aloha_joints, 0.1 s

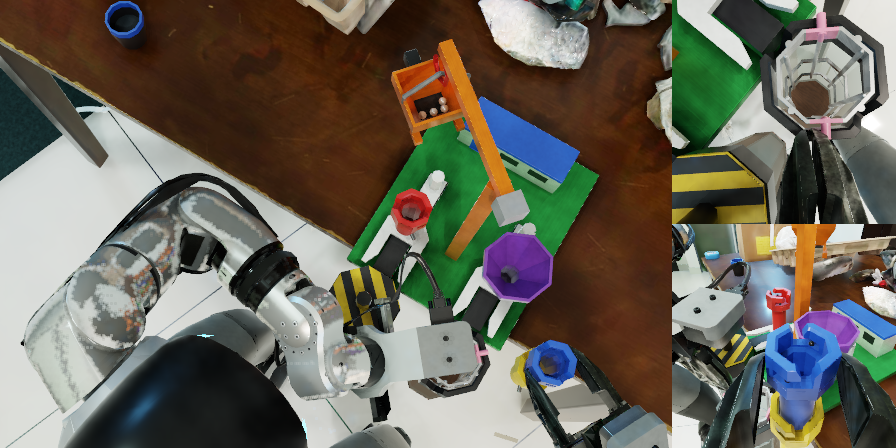R joints -27 -77 50 23 85 -33 76, 262 -176 167, 32 94 -9, 95 -32 -2, 40. L joints -52 16 -74 -18 -95 36 74, 200 -72 42, 48 -33 -81, -64 -77 -6, 0. Camera 82 -61 987, 18 16 -97, 66 -75 0
[-0.906, 0.282, -1.285, -0.311, -1.658, 0.620, 1.300, 0.00, -0.465, -1.345, 0.865, 0.406, 1.476, -0.576, 1.334, 0.52]

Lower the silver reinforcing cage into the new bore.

[-0.891, 0.317, -1.263, -0.335, -1.668, 0.614, 1.249, 0.00, -0.465, -1.345, 0.865, 0.406, 1.476, -0.576, 1.334, 0.00]
